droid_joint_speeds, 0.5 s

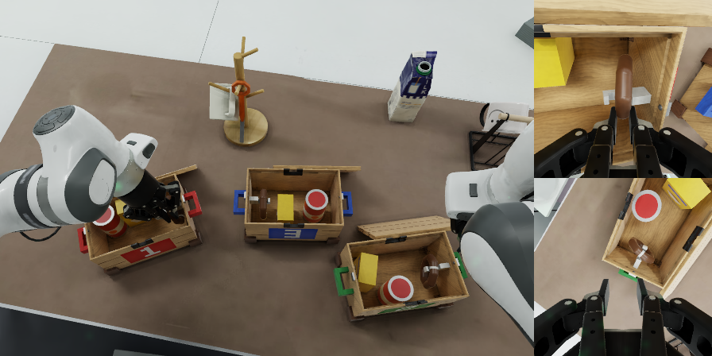R joints 16 -25 1 -131 -6 100 -113, 380 -314 247, -9 -14 -99, 74 66 -17, 34. L joints 2 -19 -16 -148 -29 129 -22, 402 274 102, -2 -30 -95, 52 -82 25, 17. Camera 147 0 880, 44 9 -89, 19 -98 -1

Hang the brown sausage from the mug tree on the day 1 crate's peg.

[0.05, 0.07, 0.01, 0.04, 0.09, 0.07, 0.06, 0.61, 0.02, 0.00, -0.02, 0.00, 0.00, -0.01, 0.00, 0.61]
